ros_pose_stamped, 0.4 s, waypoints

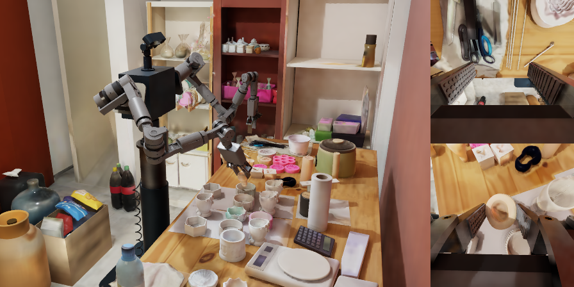R 492 -165 114, 17 53 -83, 95 -31 0, 48. L 372 441 113, -2 2 -100, -1 -100 -2, 81. Camera 932 -1741 851, -32 88 -34, 94 34 0
right_pose: {position: {x: 0.4923, y: -0.1655, z: 0.1137}, orientation: {x: -0.773, y: -0.563, z: -0.237, w: 0.171}}
right_gripper: {position: 0.0479}
left_pose: {position: {x: 0.3715, y: 0.4408, z: 0.1126}, orientation: {x: -1.000, y: 0.006, z: 0.011, w: 0.010}}
left_gripper: {position: 0.0806}

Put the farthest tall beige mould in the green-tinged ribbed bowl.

right_pose: {position: {x: 0.4977, y: -0.1433, z: 0.1108}, orientation: {x: -0.777, y: -0.560, z: -0.235, w: 0.169}}
right_gripper: {position: 0.0269}
left_pose: {position: {x: 0.3716, y: 0.4410, z: 0.1126}, orientation: {x: -1.000, y: 0.006, z: 0.011, w: 0.011}}
